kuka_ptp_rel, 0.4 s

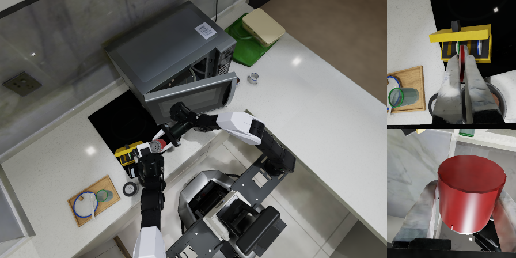R joints 28 136 -87 -15 50 147, 419 43 151, 12 93 -35, -99 8 -13, 56. L joints -35 111 -72 5 26 2, 416 137 197, 81 1 -59, -27 -88 -38, 7. Camera 164 69 926, 26 -23 -94, -66 -75 0

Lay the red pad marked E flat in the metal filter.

R: GRIP(16.1)
L: PTP_REL {A1 -7.73, A2 4.08, A3 -18.18, A4 18.87, A5 10.73, A6 -1.69}
L: GRIP(3.5)
